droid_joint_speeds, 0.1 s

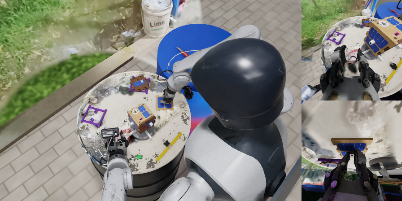R joints 19 -47 -38 -103 -173 -13 -43, 421 -161 22, 18 19 -97, -70 71 1, 12. L joints 66 -14 -39 -126 28 11 -2, 414 170 142, 74 -56 -37, -60 -80 1, 32. Camera -13 398 1192, 36 -37 -86, -72 -70 0

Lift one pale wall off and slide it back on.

[0.26, -0.20, -0.44, 0.04, 0.33, 0.04, 0.36, 1.00, 0.00, 0.00, 0.00, 0.00, 0.00, 0.00, 0.00, 0.74]
